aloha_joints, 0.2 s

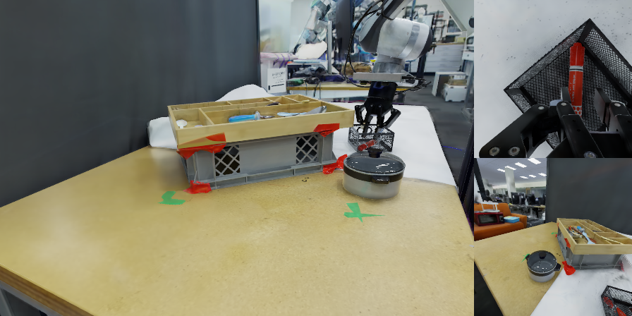R joints -30 57 -12 -76 32 116 39, 573 -367 38, 5 38 -92, 99 -12 0, 32. Camera 311 581 312, 61 -71 -35, -77 -64 -4
[-0.518, 0.987, -0.216, -1.324, 0.565, 2.018, 0.679, 0.36]

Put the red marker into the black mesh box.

[-0.513, 0.979, -0.220, -1.334, 0.561, 2.022, 0.684, 0.36]
